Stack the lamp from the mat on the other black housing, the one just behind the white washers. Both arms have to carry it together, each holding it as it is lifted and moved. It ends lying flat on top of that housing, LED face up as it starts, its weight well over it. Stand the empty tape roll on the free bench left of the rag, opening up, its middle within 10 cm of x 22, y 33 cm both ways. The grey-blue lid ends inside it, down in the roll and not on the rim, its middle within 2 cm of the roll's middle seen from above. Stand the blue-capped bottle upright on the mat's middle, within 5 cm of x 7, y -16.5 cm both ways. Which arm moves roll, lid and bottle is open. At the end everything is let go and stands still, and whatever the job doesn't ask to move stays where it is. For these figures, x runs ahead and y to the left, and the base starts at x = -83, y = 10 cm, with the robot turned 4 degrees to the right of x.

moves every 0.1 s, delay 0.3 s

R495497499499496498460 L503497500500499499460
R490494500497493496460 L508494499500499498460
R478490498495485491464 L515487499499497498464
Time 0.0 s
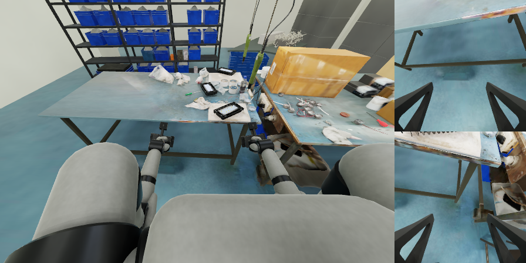C546 R588653382514565575598479501089e578602264 L449653383488565576598520498089e459602265

R469486497493478487485 L522481499500496496485
R466480499493474484500 L530482498500496494500
R469480499493473483500 L530484497499496494500
R469482498494473483500 L530486496498496495500e532506501
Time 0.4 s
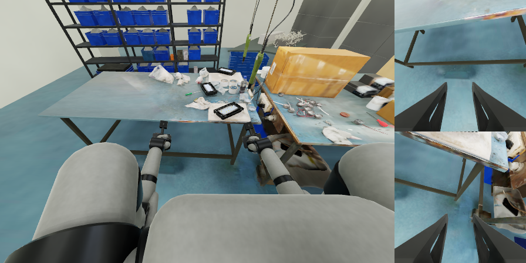C546 R581651381509568573594471516040e582600264 L450650383486566574598520501040e461603265

R469483498494472483500 L530484498499496495500e536506502
R469485499495472483500 L531486498499495493500
R469484500496472483500 L528487497499495494500
R469485500497471483500 L528487497499495495500
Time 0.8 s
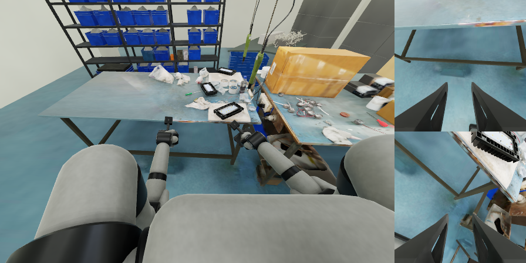C546 R566645379497574568572455553039e593591269 L460643381484568571599515507039e469604266

R468487500496471484500 L529488497499495495500e539499503
R469487501497471484500 L528489497499495495500e543497503
R468487501498470484500 L531490498499495493500
R467489500498470485500 L530491498499495494500
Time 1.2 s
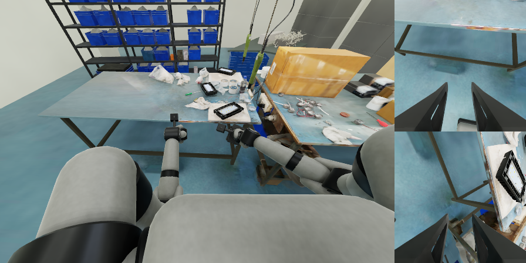C546 R550641377488579560532446578039e598578278 L470639380484571568599509514039e480605267

R467490500498472486500 L525491498499494496500
R474491502499479491500 L519495497500496496500e530493500
R482493502500486494500 L513497498500498497500e527493499
R494498501500494496500 L509500498500499497500
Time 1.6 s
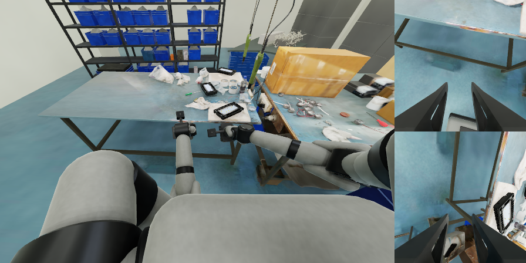C546 R537639375483585550486447584039e598567286 L481635379483574566598504521039e494603268

L505498501
L503498501
hold
hold
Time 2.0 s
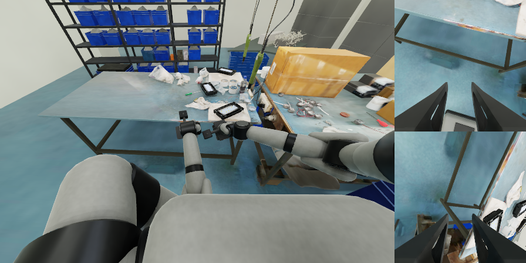C546 R531636376480586548468449580039e595564289 L485634378483575564597502524039e502601268

hold
L502499501
hold
hold
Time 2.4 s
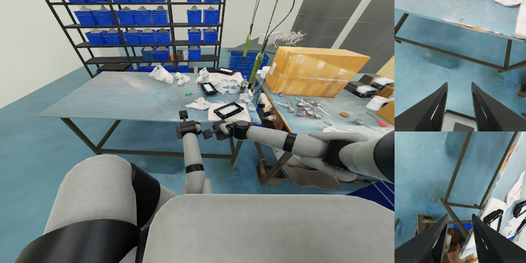C546 R531636376481586547467449580039e595563290 L485634378483575564597502524039e502601268

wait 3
B503496501
B506492502
B508488503
B510484503
B511483503
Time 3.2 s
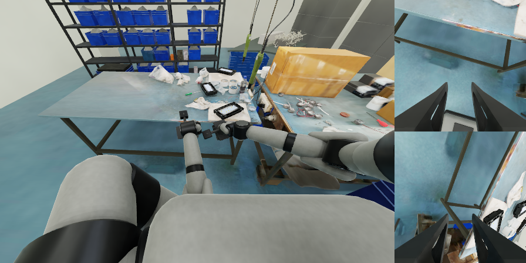C546 R531636376481586547467449580039e595563290 L485634378483575564597501524039e502601269

B511483503
B511483503
B511483504
B510483504
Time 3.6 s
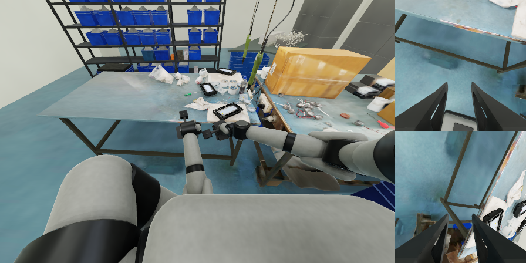C546 R531637376481586547467449580039e595563290 L485634378483575564597501524039e502601268

B510483504
B511483504
B511483503
B511483503
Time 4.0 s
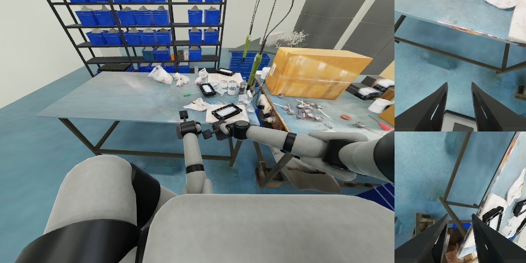C546 R531637376481586547467449580039e595563290 L485634378483575564597501524039e502601268

B511483503
B511483504
B511483504
B511483504
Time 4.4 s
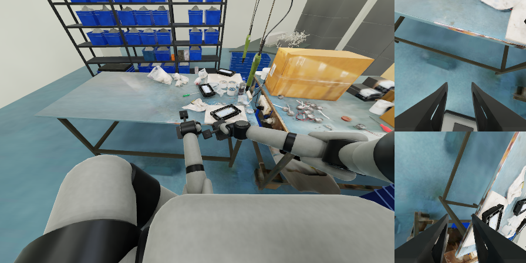C546 R531636376481586547467449580039e595563290 L485634378483575564597501524039e502601268

B511483504
B510483503
B510483504
B510483503
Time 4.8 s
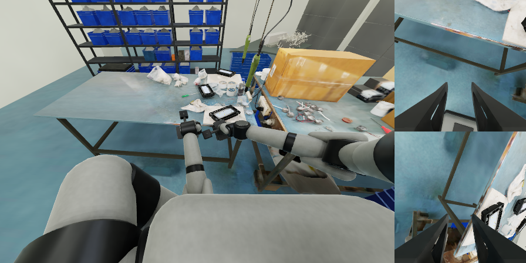C546 R531636376481586547467449580039e595563290 L485634378483575564597501524039e502601268

B511483503
B511483504
B511483504
B511483504
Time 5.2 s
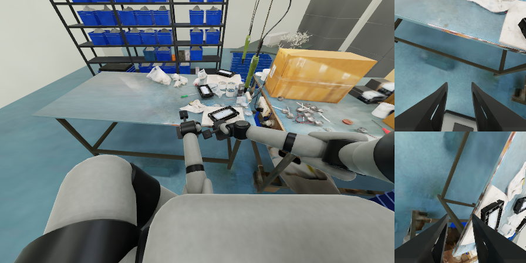C546 R531636376481586547467449580039e595563290 L485634378483575564597501524039e502601268

B511483504
B511483503
B511483503
B510483503
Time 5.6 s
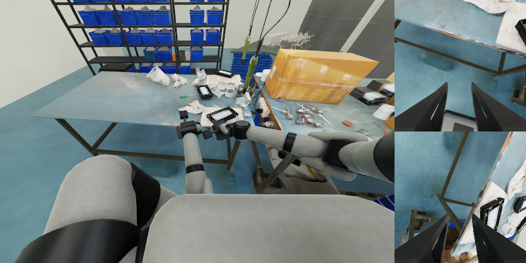C546 R531636376481586547467449580039e595563290 L485634378483575564597501524039e502601268

B510483504
B510483504
B511483504
B511483504
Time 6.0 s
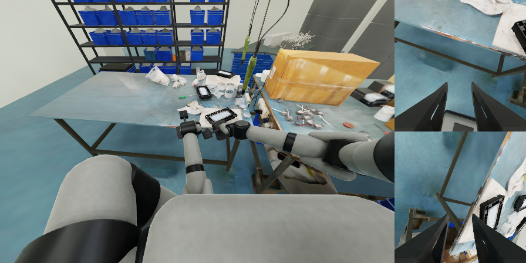C546 R531636376481586547467449580039e595563290 L485634378483575564597501524039e502601268

B511483503
B511483503
B511483503
B511483504
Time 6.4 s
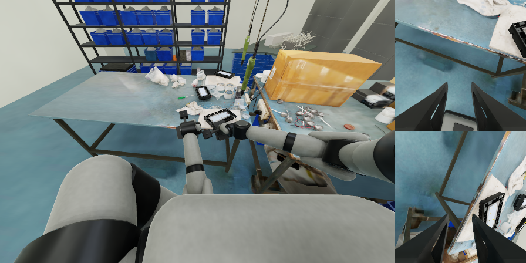C546 R531636376481586547467449580039e595563290 L485634378483575564597501524039e502601268

B511483504
B510483504
B510484504
B510484504
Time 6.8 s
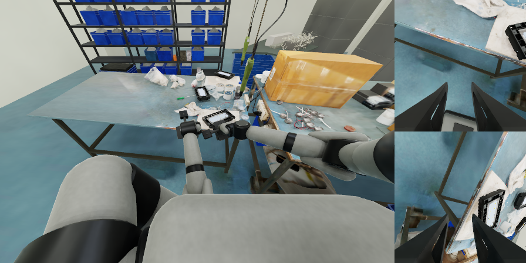C546 R531636376481586547467449580039e595563290 L485634378483575564597501524039e502601268

B511484503
B511483503
B511483503
B511483504
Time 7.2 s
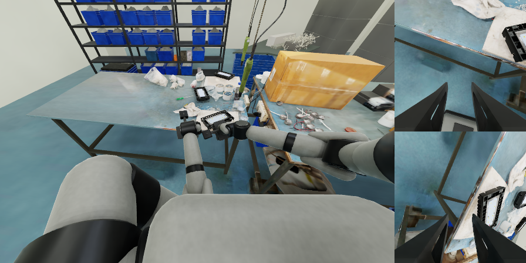C546 R531636376481586547467449580039e595563290 L485634378483575564597501524039e502601268

B511483504
B510483504
B510483504
B510483503
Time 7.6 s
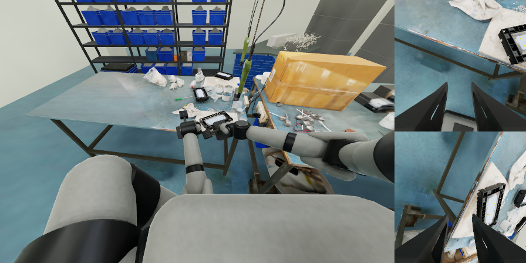C546 R531636376481586547467449580039e595563290 L485634378483575564597501524039e502601268

B511483503
B511483503
B511483504
B511483504
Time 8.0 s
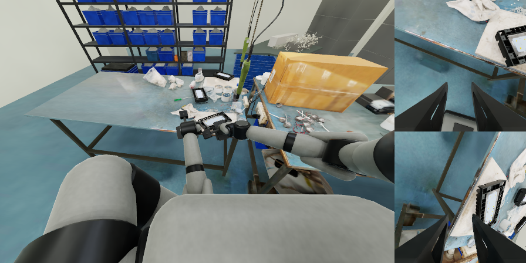C546 R531636376481586547467449580039e595563290 L485634378483575564597501524039e502601268

B511483504
B511483503
B510483503
B510483504
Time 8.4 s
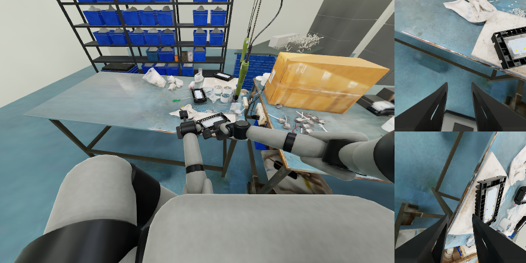C546 R531637376481586547467449580039e595563290 L485634378483575564597501524039e502601268

B510483504
B511483504
B511483504
B511483503
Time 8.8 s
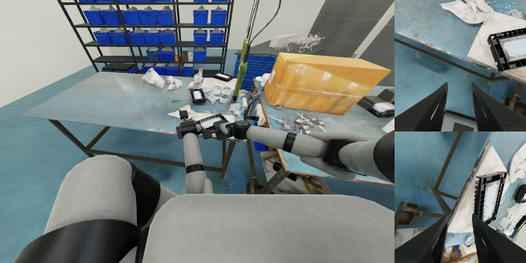C546 R531637376481586547467449580039e595563290 L485634378483575564597501524039e502601268

B511483503
B510483503
B510483504
B510483504
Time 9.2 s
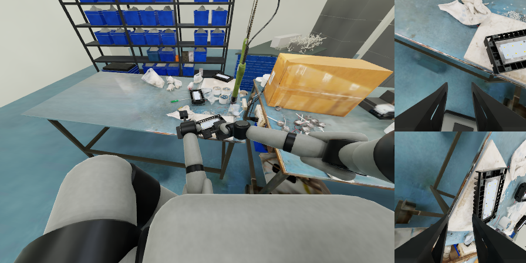C546 R531637376481586547467449580039e595563290 L485634378483575564597501524039e502601268

B511483504
B511483504
B511483503
B511483503
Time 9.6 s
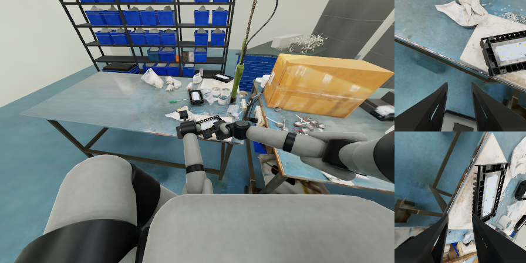C546 R531637376481586547467449580039e595563290 L485634378483575564597501524039e502601268

B510483504
B510483504
B510483504
B511483503
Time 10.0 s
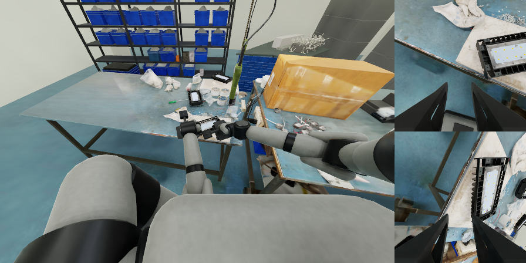C546 R531637376481586547467449580039e595563290 L485634378483575564597501524039e502601268

B511483503
B511483503
B511483504
B510483504
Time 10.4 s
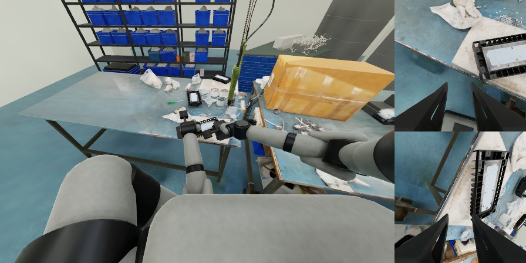C546 R531637376481586547467449580039e595563290 L485634378483575564597501524039e502601268

B510483504
B510483504
B511483503
B511483503
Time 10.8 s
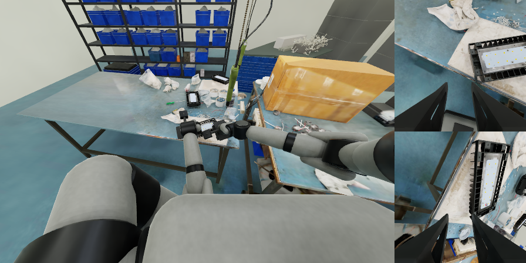C546 R531637376481586547467449580039e595563290 L485634378483575564597501524039e502601268

B511483503
B511483504
B510483504
B510483504
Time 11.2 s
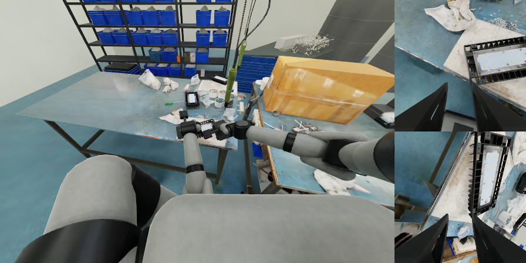C546 R531637376481586547467449580039e595563290 L485634378483575564597501524039e502601268

B510483504
B511483503
B511483503
B511483503
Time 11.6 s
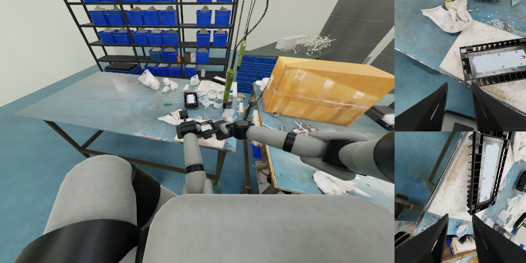C546 R531637376481586547467449580039e595563290 L485634378483575564597501524039e502601268

B511483504
B510483504
B508487503
B505491501
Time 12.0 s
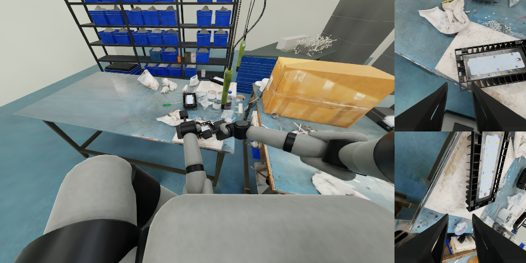C546 R531637376481586547467449580039e595563290 L485634378483575564597501524039e502601268

B503495501
hold
hold
hold
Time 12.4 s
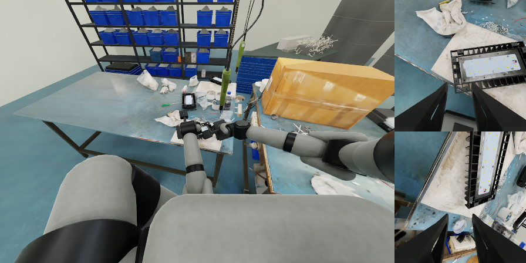C546 R531637376481586547467449580039e595563290 L485634378483575564597501524039e502601268

hold
R497503506 L496503506500498500500
R495507512 L493505512501496500500
R488513521 L489513520501493500500
R483516528501499502500 L487516526501492501500
R481521526 L489520526501492501500e508479528
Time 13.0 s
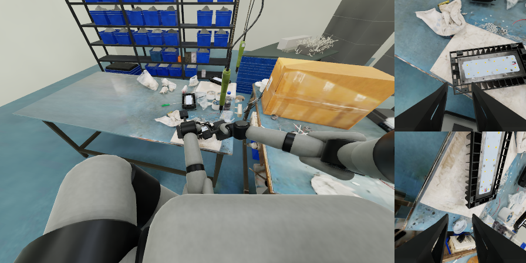C546 R531638377482587547467450580039e593564291 L485635380483574565597500525039e503600270

R481527520 L490519525502493501500e505479527
R484527514 L495520518501496500500
R486524510 L497519512500498500500
R489517505 L498514506
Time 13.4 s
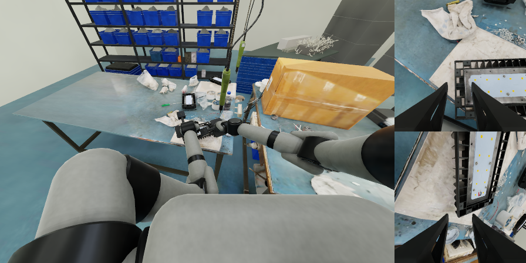C546 R528644388482586547467449579039e583568295 L480643389475573564594501535039e504594278

R492512502 L498510503
R495506501 L498505501
R497502501 L497503499
R498502499500499501470 L497503498500499501470
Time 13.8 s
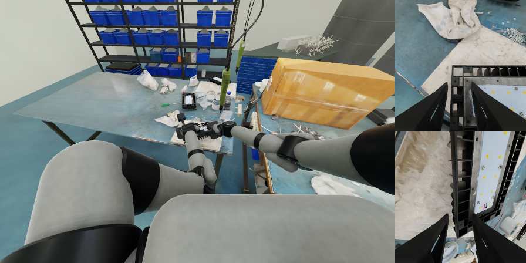C546 R525653392481586547467449580039e572571298 L479649393474572564593500538039e504590284

R498502499500499501470 L497503498500499501470
R498503498500500500475 L499504499500500500482
R498503498500500500475 L501503500499500500489
R498503498500500501476 L502503499499500499489
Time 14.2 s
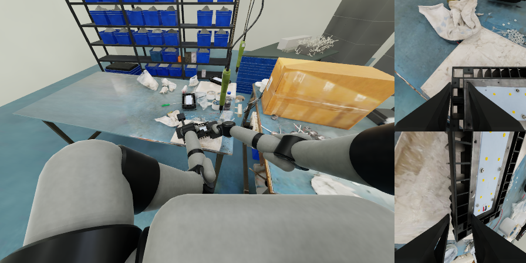C546 R524653393480586548467449579035e571571298 L478649393472572564592501538025e503589285

R498503498500500501478 L502504498499500499489
R499504497499500500479 L501503498
R499503497499500500479
R499503498499500500479
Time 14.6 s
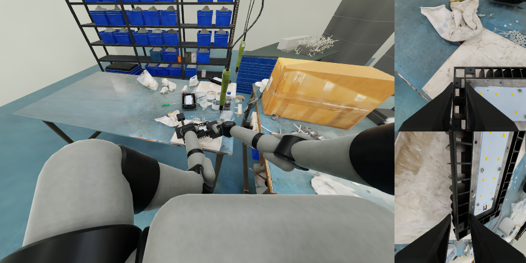C546 R524653393480585548467448579030e571571298 L478650394472571564592502539021e503589285

R499502498
R499503498
R499503498
R499503498
R499503498
R499503498
R499503497
R499503497
R500502498
R500502498
R499501500
R499499501
R498500500
hold
R498500499
hold
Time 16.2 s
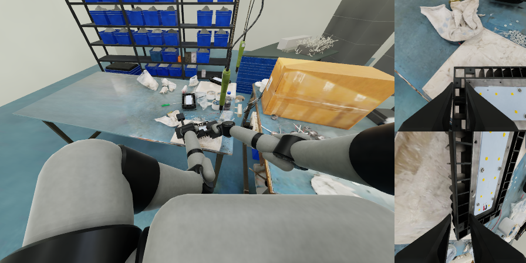C546 R524653393481585548466448579030e571571298 L477650394472571564592501539021e503589285

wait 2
R499495498 L502496500500501500490
R500490497500502500490 L503491500500502500490
R506483491500505500482 L507484499500505501490
R511477488501508501482 L512476500501508501490
R515476482502511501482 L518472502503512501490
R516473481503513501490 L521471504504514501490
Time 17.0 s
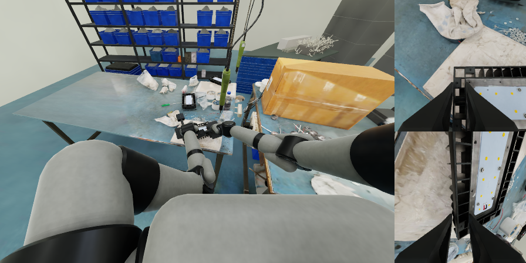C546 R525652391482587546468450581027e574571297 L478649392474573563593501537021e503590284

R517475478503514501490 L523473502504515501490
R516477475502515501490 L524475500503515501490
R514478473502515500490 L523475500504516501490
R512478474502516500490 L523475500504517500490
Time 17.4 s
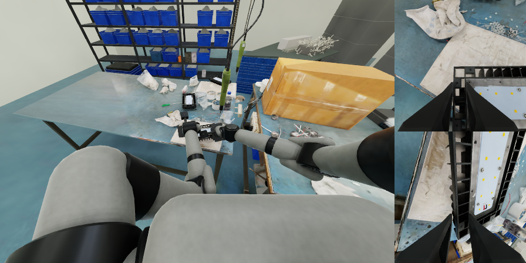C546 R531646381490587548482451585027e585571292 L486644390485574565598502521021e502595278

R509477476503515501490 L520475500504516501490
R508478478503514501490 L520475500504515501490
R505481487504510500490 L515477503504511501490
R501484494504506500490 L509480505504507501490
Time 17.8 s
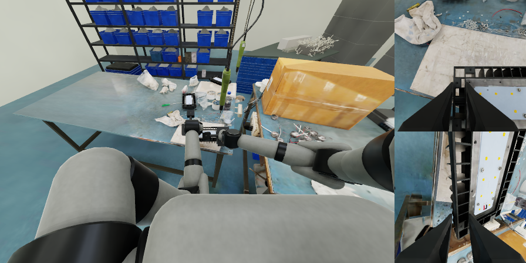C546 R538641368501588548501452588027e592571288 L495639387500575566600501499021e497599274

R500487501504503500490 L503483506505503501490
R499489505504501500490 L501485507505501501490
R498490507503500500490 L500486507504500501490
R498491506503500500490 L500487507504500501490
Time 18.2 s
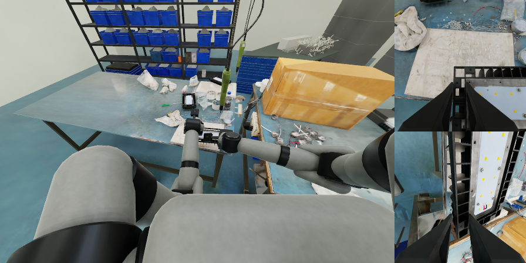C546 R540638360508588547513452587027e594571286 L500636385509575565599500486021e492601273

R498491506503500500490 L500487507504501501490
R498491507503500500490 L500487507504501501490
R499491506503499500490 L500488506504500501490
R500493505 L501491505
R500496503 L501495503
R499498502 L500498501
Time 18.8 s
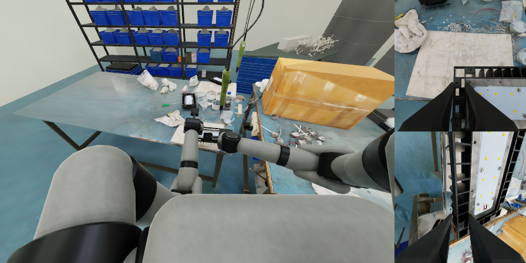C546 R540637361508587548514451586027e594571286 L500634386509574567599501485021e491601273

R499498501
hold
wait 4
B503503498
B507506498
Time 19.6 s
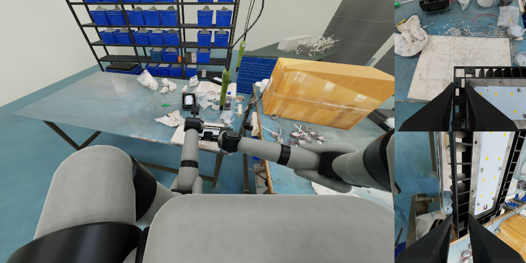C546 R540636362508586550513450585027e594571286 L501633387510573568599501485021e491601273

B510510497
B513513497
B514514497
B514514497
B514514497
B514514496
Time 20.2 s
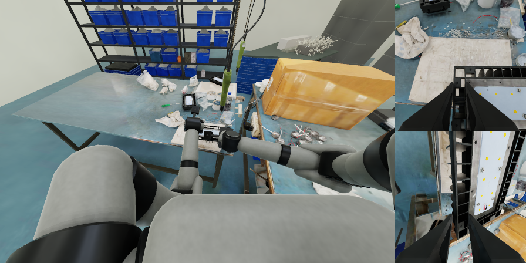C546 R540636362508586550513449585027e594571286 L501632387509573568599501485021e492601273

B514515496
B514515497
B514515497
B514515497
